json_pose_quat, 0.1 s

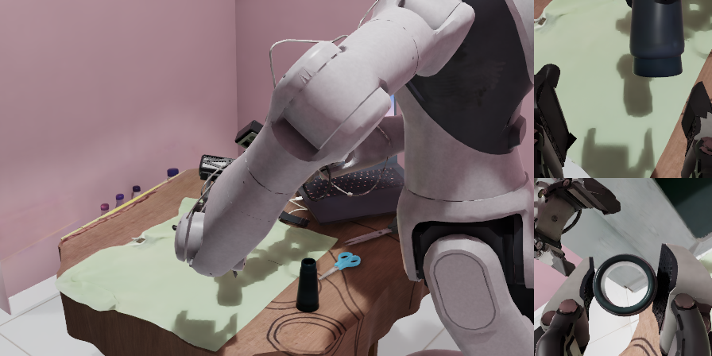R 332 190 223, 32 95 -7, 72 -29 -63, 41. L 312 284 221, 41 -83 -37, -91 -39 -12, 78. Camera -241 1241 817, 40 -82 -42, -90 -44 0
{"right": {"position": [0.332, 0.190, 0.223], "rotation": [0.559, -0.704, -0.205, -0.388], "gripper": 0.041}, "left": {"position": [0.312, 0.284, 0.221], "rotation": [0.264, 0.673, -0.484, 0.493], "gripper": 0.078}}

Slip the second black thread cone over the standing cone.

{"right": {"position": [0.308, 0.187, 0.220], "rotation": [0.525, -0.709, -0.279, -0.378], "gripper": 0.018}, "left": {"position": [0.311, 0.284, 0.221]}}
